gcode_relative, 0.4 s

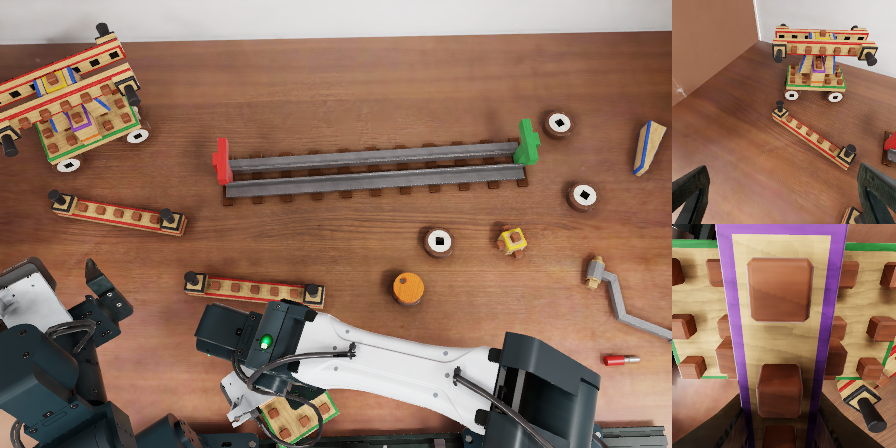R 119 83 103, 2 0 -100, 86 51 2, 31. L 199 363 257, 79 45 -43, 50 -87 1, 94. Camera 31 29 898, 35 0 -94, -3 -100 -1

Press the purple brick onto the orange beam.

T1 G91 G1 X-0.2 Y-2.7 Z-4.8 A-1.0 B0.4 C0.4 S0.0
T2 G91 G1 X0.0 Y0.0 Z0.0 A0.0 B0.0 C0.0 S94.4
